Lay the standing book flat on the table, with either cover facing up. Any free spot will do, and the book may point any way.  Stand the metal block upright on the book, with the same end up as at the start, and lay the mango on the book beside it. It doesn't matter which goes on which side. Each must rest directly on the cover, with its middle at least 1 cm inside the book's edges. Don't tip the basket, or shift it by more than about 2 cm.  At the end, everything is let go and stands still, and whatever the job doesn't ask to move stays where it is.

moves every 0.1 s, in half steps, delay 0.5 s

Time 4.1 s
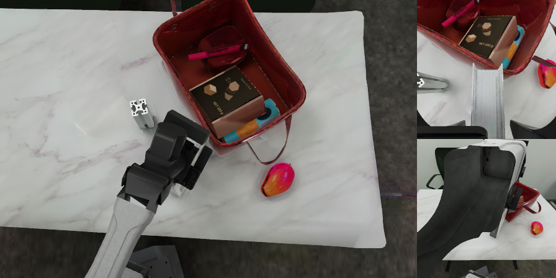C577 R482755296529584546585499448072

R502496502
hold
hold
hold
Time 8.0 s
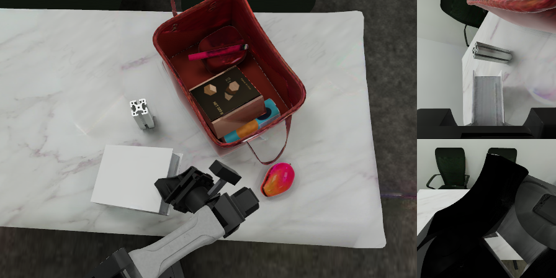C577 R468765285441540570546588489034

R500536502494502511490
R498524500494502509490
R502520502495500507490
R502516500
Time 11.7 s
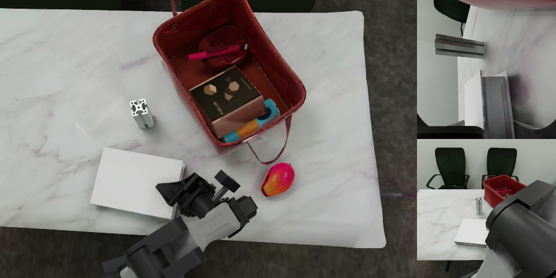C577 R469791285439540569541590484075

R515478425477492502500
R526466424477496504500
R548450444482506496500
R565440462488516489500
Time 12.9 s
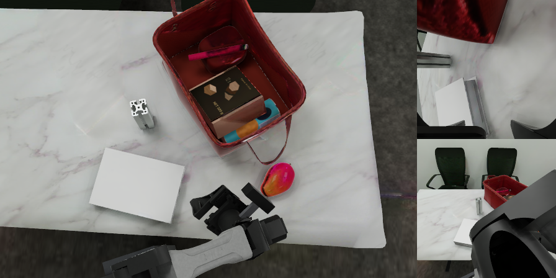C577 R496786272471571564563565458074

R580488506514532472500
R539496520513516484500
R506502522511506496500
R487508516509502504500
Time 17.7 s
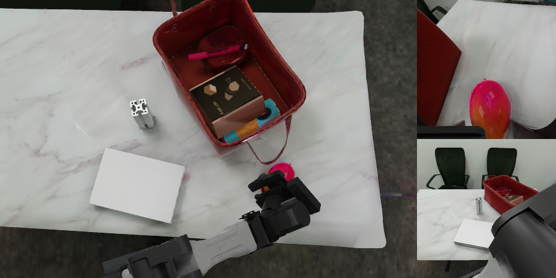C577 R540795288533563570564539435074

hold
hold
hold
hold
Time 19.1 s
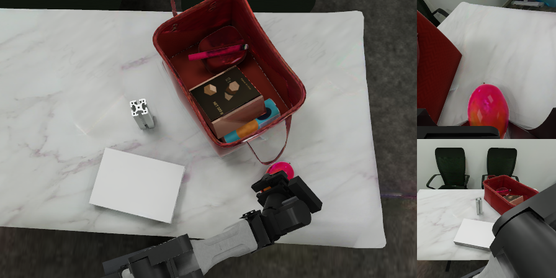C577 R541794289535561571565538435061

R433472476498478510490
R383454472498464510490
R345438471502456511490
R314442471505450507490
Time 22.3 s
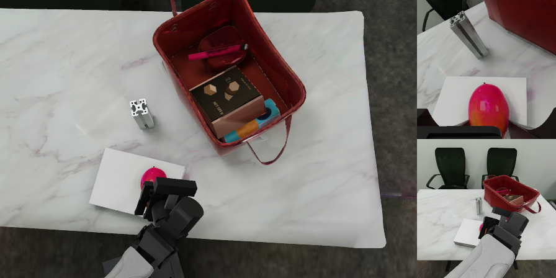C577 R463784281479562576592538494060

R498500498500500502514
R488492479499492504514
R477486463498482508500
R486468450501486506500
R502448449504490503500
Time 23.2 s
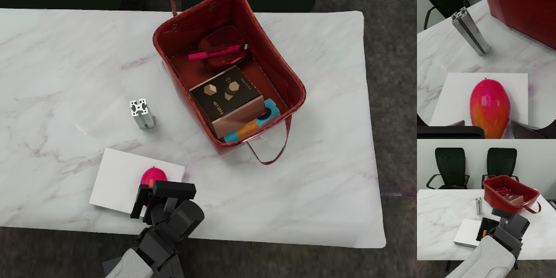C577 R462785278476563574592540495075

R512428674537500460500
R515424680537502457500
R516416673539504457500
R512412664541504459500
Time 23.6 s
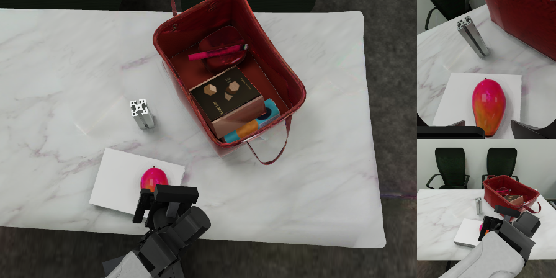C577 R465777278479562575594533499075

R501440627531498469500
R489474594518492481500
R496486558511496488500
R504484540508498491500
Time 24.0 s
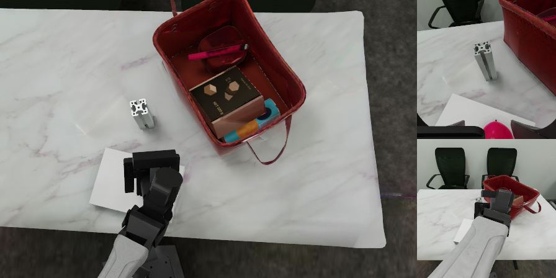C577 R460773300480558579598517512075

R512472531512500492500
R513468529512500492500
R513470529512500492500
R513472527512500492500
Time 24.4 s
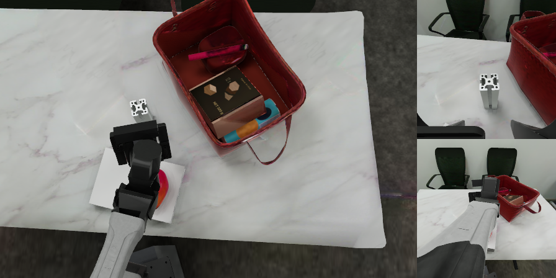C577 R457770315482553583598504519075

R511476525509500494500
R507486516505500495500
R505494507
hold
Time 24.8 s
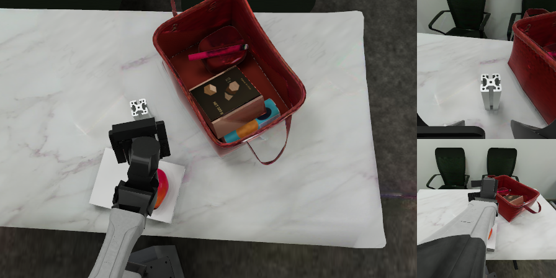C577 R456770316482553583598504519075

hold
R498504498
R498504498
R498504498
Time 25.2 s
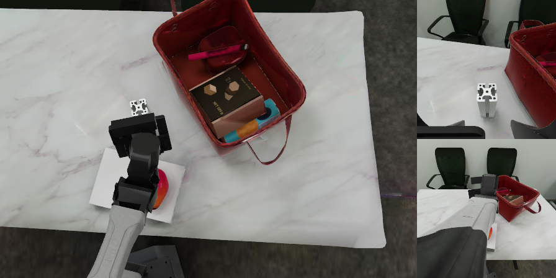C577 R458767320483550585598500519075

R498504498
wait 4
R500502531506506501500
R502502562512510500500
R496512581512510502500
R493512584513510505500
R493506574513510505500
R493502564512508502500
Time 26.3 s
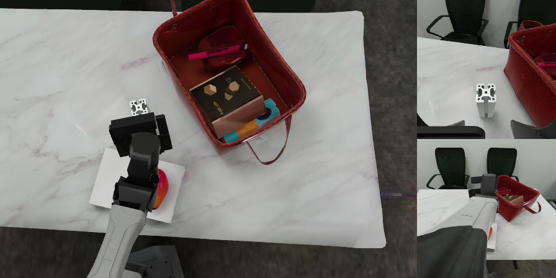C577 R458767320484550585598499519075

R491504543506500501500
R489510524502492500500
R492504511502494502500
R493500505
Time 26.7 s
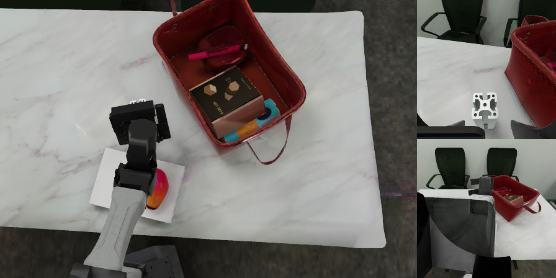C577 R457774329486551585598499517075

R493494505
R493494505504496501500
R493494505504496501500
R493494505
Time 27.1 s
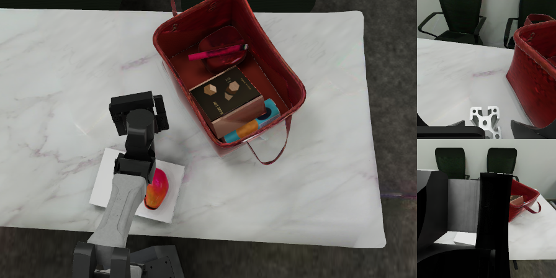C577 R456777335486551585599499517075

R493494505
R495496503
hold
hold
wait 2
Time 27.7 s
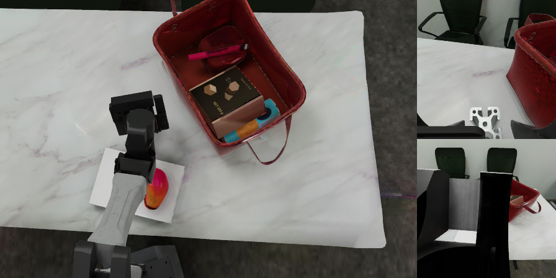C577 R455777335485551585598499517075

R500500500500500500460
R500500500500500500460
R500500500500500500460
R500502500500500500460
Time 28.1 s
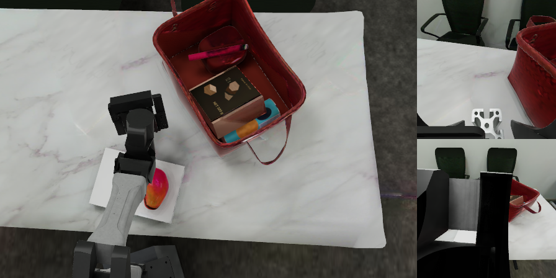C577 R455776335484550585598499519075

R502502500500500500463
R502500500500500500463
R502502500500500500463
R493486482491500502490
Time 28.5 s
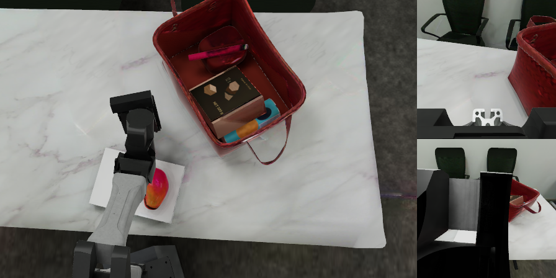C577 R455776335484550585598499519039

R487470463485500503490
R470448427483500505490
R457428391487500505490
R450426361495502505490
R455444346497506505490
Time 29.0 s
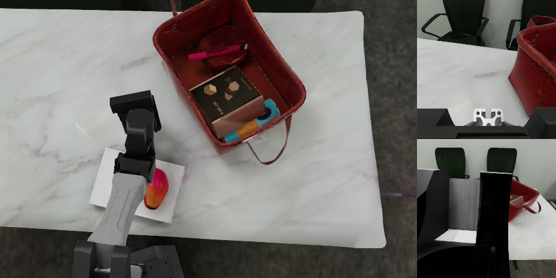C577 R455776335484550585598499519038

R460482333489506504490
R466506332479508502490
R474514354482506500490
R481514374488504500490
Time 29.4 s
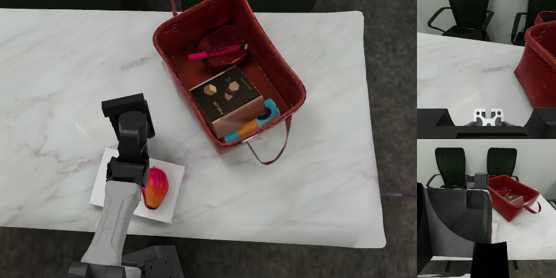C577 R449769327480554582597501522038

R495530425500506500490
R502546470508508502490
R505564487500504500490
R500560490498498498490
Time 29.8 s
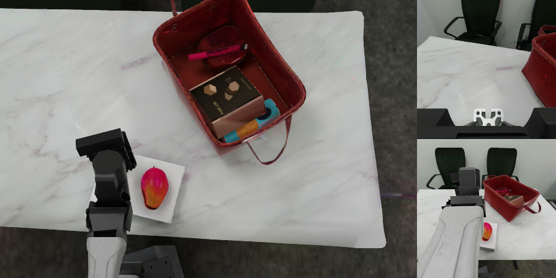C577 R441758306477550583597501526038

R498524498
R501504504508498500490
R502502502508500500490
R500502500506500499490
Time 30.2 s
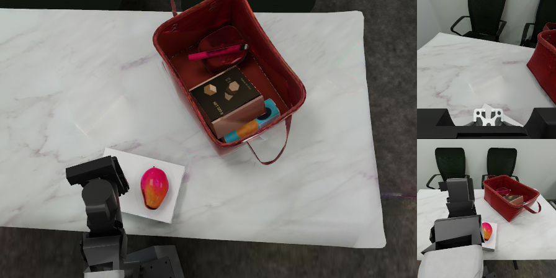C577 R438761294475550583596501528038

R500502500506500499490
R502502500506500499490
hold
hold
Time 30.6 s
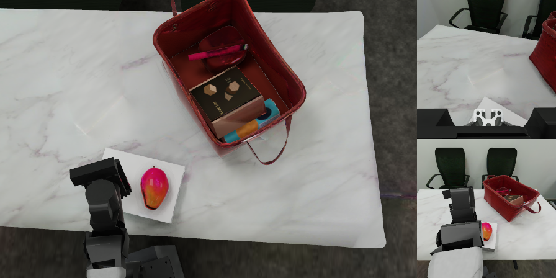C577 R438766293476553581596500528038

hold
hold
hold
hold
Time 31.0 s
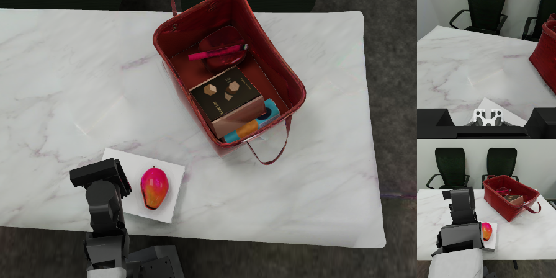C577 R438766294475551582596500529038

R500500498500500500537
R501500496500500500537
R501502464492492498536
R500508427480486498516
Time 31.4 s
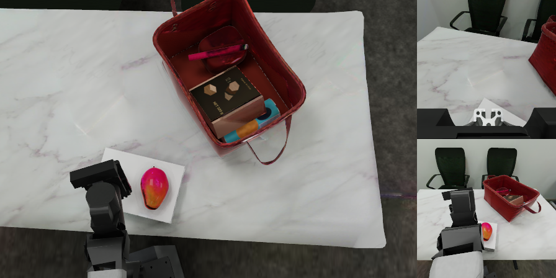C577 R438766294475550583596499529038

R504486397476486497500
R512464382476488499500
R518434410485500501500
R525426438493508505500
R511466457489506506500
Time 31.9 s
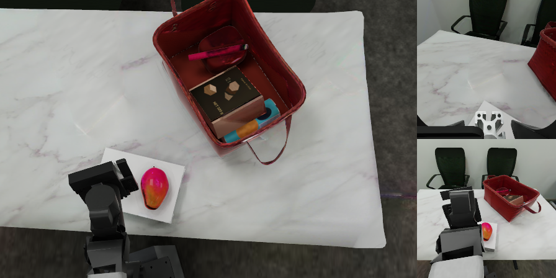C577 R438764293474547584595498530076

R502502468483502505500
R492524470479498504500
R491522472481498504500
R493518476483498505500
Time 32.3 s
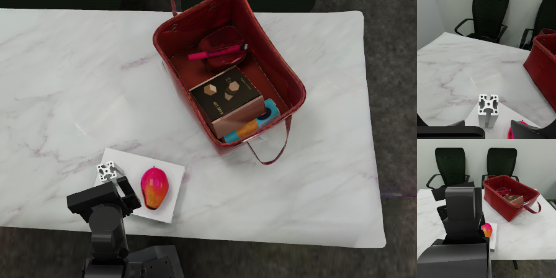C577 R441752282474545586595495531075

R492516478483498503500
R494512480485498503500
R495508485489500502500
R498508491491500502500
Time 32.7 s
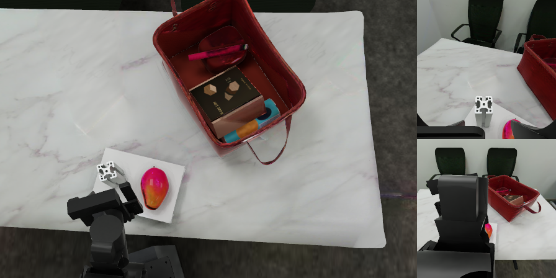C577 R444748281477543587596495527075

R499508494493500503500
R500504498
hold
R502496502
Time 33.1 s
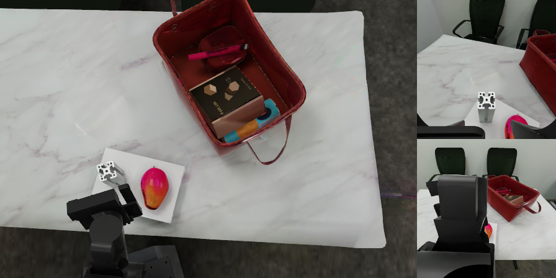C577 R443749279476547585596497529075

R502496502
R502496502
R502498502
R502498502
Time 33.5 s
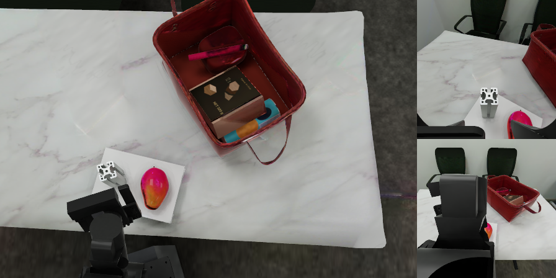C577 R442751277475550583595499530075

hold
hold
hold
hold
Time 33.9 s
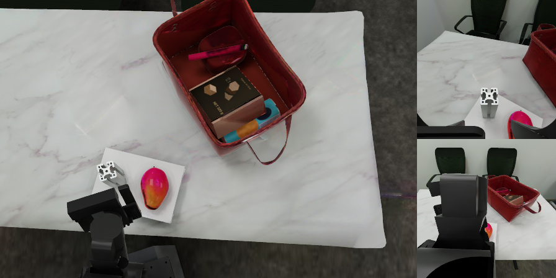C577 R442751277474550583595500530075

hold
hold
hold
hold
hold
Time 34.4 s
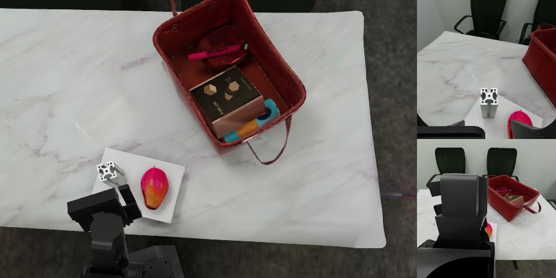C577 R442751277475550583596500530075

hold
hold
hold
hold
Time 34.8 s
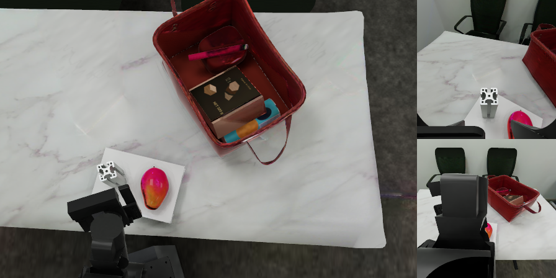C577 R442751277475550583596500530075

done
